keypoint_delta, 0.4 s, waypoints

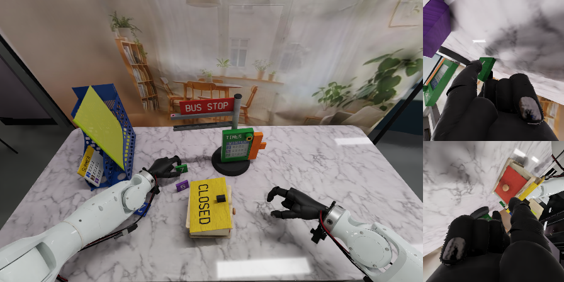R 194 579 250, -97 24 -3, -1 -17 -98, 37, tips 13 -113 201, 16 -163 199, -3 -121 122, 12 -123 89, 27 -118 103. L -141 678 462, 85 50 18, -23 3 97, 22, tips -10 124 214, -18 151 199, -22 118 121, -8 119 114, 8 117 107. Camera 704, 0 73 68, 100 0 0

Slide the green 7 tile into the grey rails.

R500500500500501505500499496t501500500i500501500 L503502501505499479495500520t507509495i503495497m500500500
